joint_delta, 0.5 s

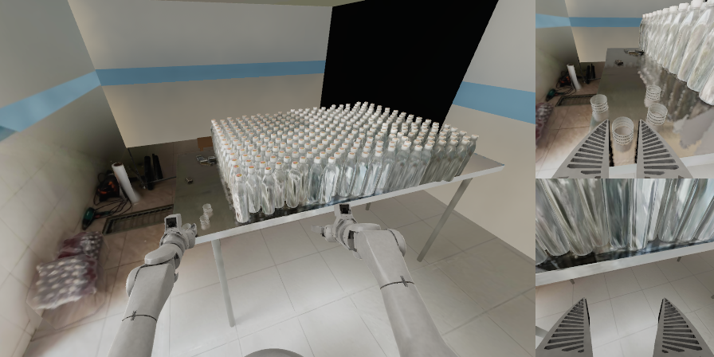R joints -68 0 -1 -101 -1 -54 1, 517 -220 27, 76 1 -66, 2 -100 0, 119. L joints 74 0 -10 -94 -2 28 2, 520 355 29, 86 18 -48, 21 -98 0, 46. Base. Camera -106 24 675, 84 0 -55, 0 -100 -1

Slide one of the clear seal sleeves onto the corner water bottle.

L486503500523503491499493 B500500500
